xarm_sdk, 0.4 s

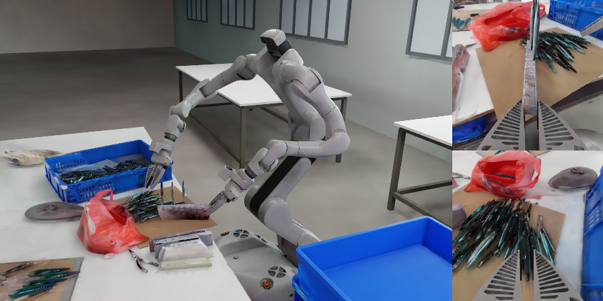R 583 -142 60, 54 35 -76, 53 -85 -1, 22. L 410 172 42, 65 -29 -70, -41 -91 0, 25. Base. Camera 1010 1639 895, -40 -85 -34, -91 42 0
right.set_servo_cartesian([583.3, -141.8, 60.2, -179.6, -40.1, 32.0])
right.set_gripper_position(156)
left.set_servo_cartesian([410.4, 172.4, 41.8, -179.8, -45.2, -24.4])
left.set_gripper_position(180)
base.move(0.0, 0.0, 0.0)

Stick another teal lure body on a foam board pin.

right.set_servo_cartesian([587.3, -140.3, 55.6, -180.0, -40.6, 32.0])
right.set_gripper_position(162)
left.set_servo_cartesian([410.5, 172.5, 41.8, -179.8, -45.2, -24.3])
left.set_gripper_position(138)
base.move(-0.2, 0.3, 0.0)
